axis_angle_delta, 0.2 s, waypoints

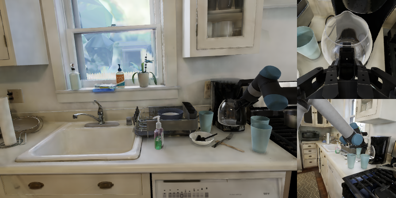R 671 -271 175, 64 -24 -73, -35 -94 1, 28. Camera 50 672 464, 85 -48 -21, -50 -87 -4

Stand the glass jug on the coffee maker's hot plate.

position: 1.3 -1.7 -0.3; rotation: 0.81 0.38 -0.45 0.1; gripper: 0.0
